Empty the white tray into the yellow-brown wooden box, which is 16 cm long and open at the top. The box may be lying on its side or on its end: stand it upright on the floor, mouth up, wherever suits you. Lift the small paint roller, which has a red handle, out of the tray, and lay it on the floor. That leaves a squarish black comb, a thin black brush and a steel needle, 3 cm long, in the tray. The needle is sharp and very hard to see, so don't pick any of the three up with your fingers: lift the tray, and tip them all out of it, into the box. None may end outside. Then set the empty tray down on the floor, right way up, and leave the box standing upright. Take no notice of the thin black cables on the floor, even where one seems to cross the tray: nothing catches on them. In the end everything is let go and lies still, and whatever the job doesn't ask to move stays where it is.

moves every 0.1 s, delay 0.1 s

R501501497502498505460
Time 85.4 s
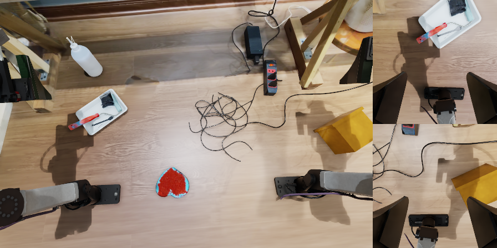C572 R616602315497588547600501504087 L394602305497589545600498509087

R502501495504496510460
R511505486506497516470
R518503478509498519493
R529505468513503521500
R536508464515506523500
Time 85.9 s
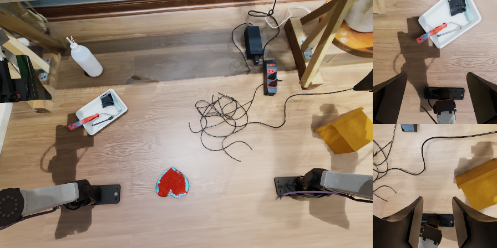C572 R626607309485586550598519495043 L394602305497589545600498509087

R541516463516511523500
R543521464517513523500
R540524464519515522500
R541523464521517520500
R540527464523518521500
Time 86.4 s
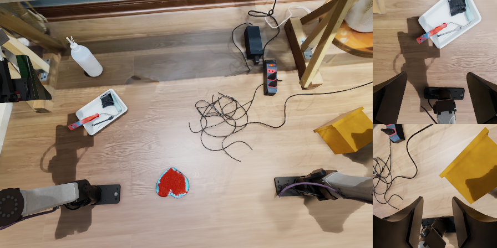C572 R650619289484572567582548469043 L394602305497589545600498509087

R540529464525520520500
R535532467527520520500
R531532471529521519500
R526533480531521520500
R523535486532521520500
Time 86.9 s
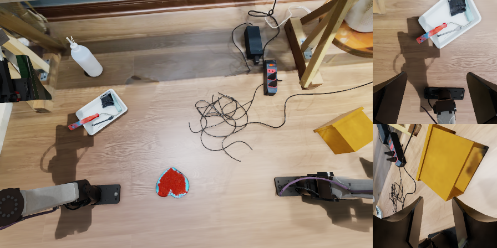C572 R667637272492549587551577461043 L394602305497589545600498509087

R514533499530518521500
R508531508528516522500
R501522515523512520500
R498516518519509518500
R498506513513506514500
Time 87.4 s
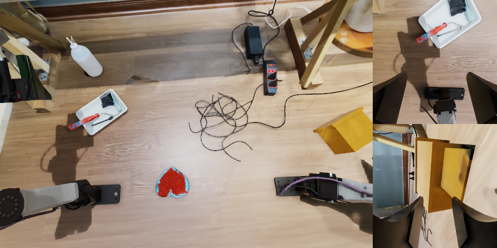C572 R669654271498523597520595478043 L394602305497589545600498509087

R498500510509504512500
R499494506507503509500
R498492505506503508500
R498491505506503507500
R498490505505503507500
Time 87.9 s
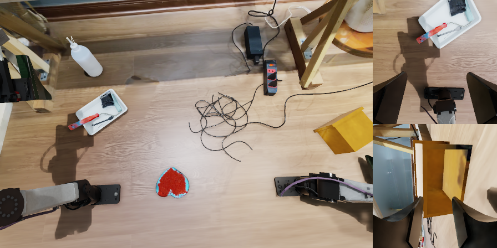C572 R669657273499519598516597482043 L394602305497589545600498509087

R498490505505503507500
R498490505505503507500
R497491504505502507500
R496492503504501507500
R496493503502501506500
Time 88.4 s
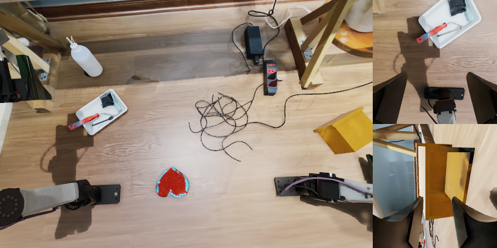C572 R669656273501515599513598485043 L394602305497589545600498509087

R497494502501500504500
R498495501
R500496500
R501498499
R501499499
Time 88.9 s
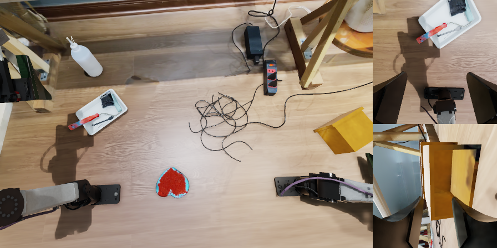C572 R668655274500514599508599486043 L394602305497589545600498509087

hold
hold
hold
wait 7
R501498507500501499500
R502497514500503498500
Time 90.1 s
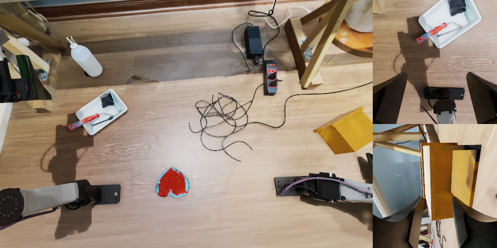C572 R668654274500514599508599486043 L394602305497589545600498509087

R500499520500503498500
R498502523501503498500
R500505523502503499500
R501506523503503498500
R500503523503503497500
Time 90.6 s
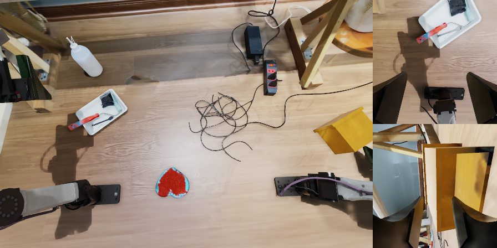C572 R665654282500517599508598483043 L394602305497589545600498509087

R499500523504502497500
R495500518504501497500
R491501514504500498500
R494502508504500498500
R498500504504500497500
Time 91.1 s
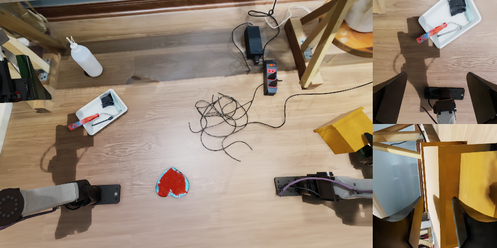C572 R660654289500518598506598482043 L394602305497589545600498509087

R503499502504500496500
R502499502504500495500
R501499502504500496500
R501499502504500496500
R500499502503499496500
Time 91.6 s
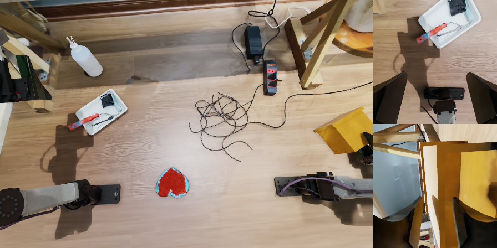C572 R660655289501517599507598483043 L394602305497589545600498509087

R501499501502499496500
hold
hold
hold
hold
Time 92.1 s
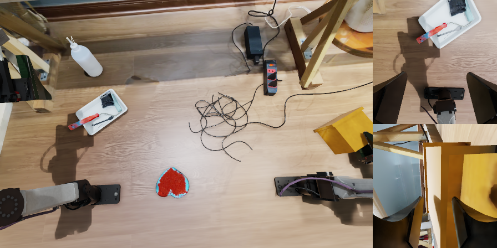C572 R660654289501515599509598485043 L394602305497589545600498509087

hold
hold
hold
hold
R500500500500500502460
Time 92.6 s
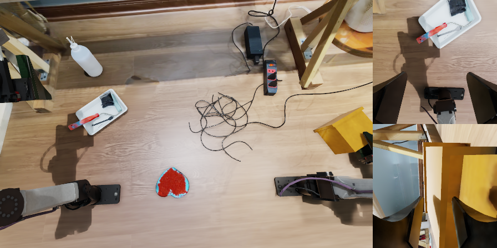C572 R660654289501515599511598485043 L394602305497589545600498509087

R500500500500500502460
R500500500500500502476
R503511499494501497493
R504511499494501496493
R503511498494501497493
